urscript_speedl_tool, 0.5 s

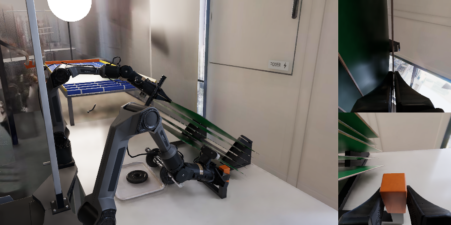R 203 510 879, 79 36 50, 52 6 -85, 32. L -3 297 1153, 84 54 3, 51 -81 27, 2. Camera 610, 0 29 96, 100 0 0

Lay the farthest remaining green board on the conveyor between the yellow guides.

speedl(in_tool([0.000, 0.000, 0.000, 0.00, 0.00, 0.00]), a=5) # right
rq_move(255) # right
speedl(in_tool([-0.031, 0.006, -0.080, -0.01, -0.01, 0.00]), a=5) # left
rq_move(255) # left
